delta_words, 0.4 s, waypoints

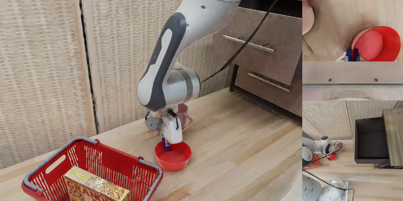R 56 537 615, 7 97 -22, 30 -23 -93, 3. Camera 566, 0 51 86, 100 -1 0

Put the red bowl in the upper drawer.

R up 55 tipaway 0 close 3
